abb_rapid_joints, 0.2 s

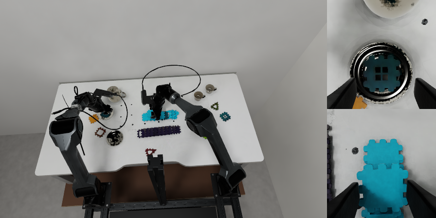R joints 34 141 -116 22 62 -69, 408 29 50, -1 36 -93, 100 4 0, 52. L joints 6 117 -77 -13 38 34, 444 310 58, 27 -11 -96, -35 -94 1, 66. Camera -161 -19 1024, 52 -1 -86, -7 -100 -2
T_ROB_R: MoveAbsJ [34.2,140.9,-116.3,22.1,61.6,-69.3], vmax, fine, tool0;
T_ROB_R: g_MoveTo 51.5;
T_ROB_L: MoveAbsJ [6.0,116.5,-76.8,-12.9,38.1,33.7], vmax, fine, tool0;
T_ROB_L: g_MoveTo 66.3;

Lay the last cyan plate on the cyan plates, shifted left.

T_ROB_R: MoveAbsJ [34.3,140.7,-117.2,22.5,62.6,-69.7], vmax, fine, tool0;
T_ROB_R: g_MoveTo 44.4;
T_ROB_L: MoveAbsJ [6.3,116.8,-77.0,-12.3,37.6,33.3], vmax, fine, tool0;
T_ROB_L: g_MoveTo 67.2;
